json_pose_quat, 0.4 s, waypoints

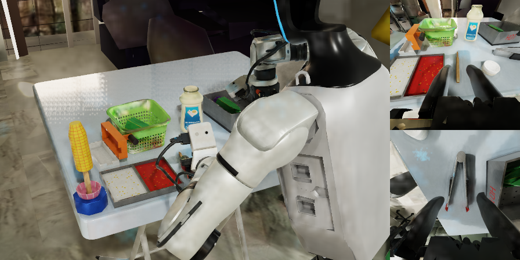R 252 -243 70, -6 -3 -100, 80 -60 -3, 70. L 275 -7 52, 79 -49 -37, -53 -85 1, 25. Camera -261 594 571, 58 -66 -48, -75 -66 0
{"right": {"position": [0.252, -0.243, 0.070], "rotation": [0.002, 0.894, 0.446, -0.034], "gripper": 0.070}, "left": {"position": [0.275, -0.007, 0.052], "rotation": [0.156, 0.797, -0.224, 0.539], "gripper": 0.025}}

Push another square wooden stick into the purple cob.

{"right": {"position": [0.254, -0.245, 0.069], "rotation": [0.009, 0.895, 0.445, -0.031]}}
